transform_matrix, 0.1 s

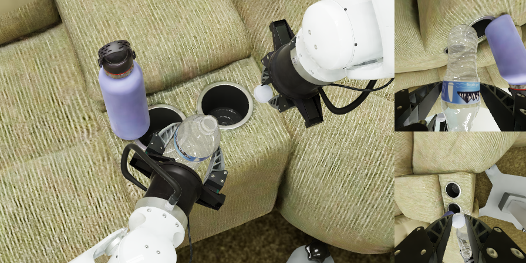R 461 -170 242, 24 22 -95, -95 -13 -27, 27. L 443 -62 159, 81 -46 -37, 56 79 26, 67. Camera 84 13 1014, 40 -8 -91, -21 -98 0
right matrix: 0.178 -0.955 0.238 0.461 -0.968 -0.126 0.218 -0.170 -0.178 -0.269 -0.947 0.242; gripper: 0.027
left matrix: -0.176 0.563 0.808 0.443 0.419 0.785 -0.456 -0.062 -0.891 0.258 -0.374 0.159; gripper: 0.067

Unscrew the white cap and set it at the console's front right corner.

right matrix: -0.168 -0.945 0.280 0.471 -0.950 0.231 0.210 -0.199 -0.263 -0.231 -0.937 0.206; gripper: 0.000
left matrix: -0.199 0.568 0.798 0.453 0.381 0.796 -0.471 -0.063 -0.903 0.210 -0.375 0.156; gripper: 0.026
